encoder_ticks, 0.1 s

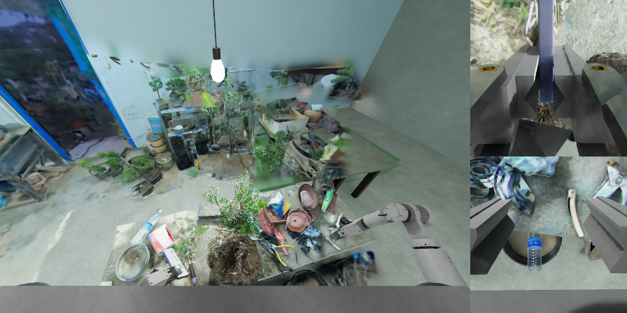R joints 85 -75 -63 -98 29 91 -28, 432 -516 163, 18 6 -98, 41 -91 2, 52. L joints 111 78 -33 -104 33 54 -134, 272 255 127, 41 -28 -87, 61 -62 49, 8. Torso joints 59. Base. Camera 105 0 996, 73 0 -68, 0 -100 0
3013,1195,1332,928,2378,3082,1726,52,3307,2931,1676,864,2429,2660,526,8,59,0,0,2048

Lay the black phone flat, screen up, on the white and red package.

2995,1236,1357,957,2436,3077,1662,51,3337,2864,1613,876,2455,2502,513,0,59,0,0,2048
